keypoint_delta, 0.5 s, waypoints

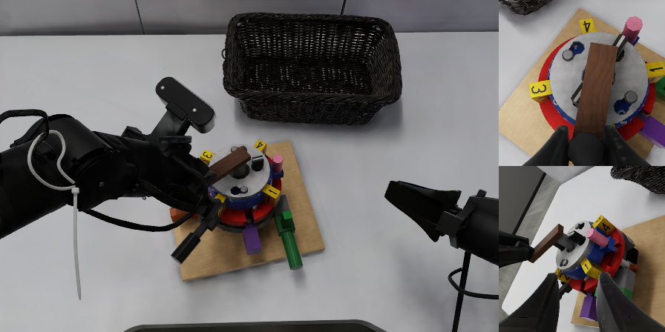R 180 491 246, -78 26 58, 54 74 40, 24. L -57 518 286, 39 82 41, 73 -1 -68, 18. Camera 698, 1 87 50, 100 -1 0

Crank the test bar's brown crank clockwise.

R500499501498498497502505499 L494501522485500513512500489
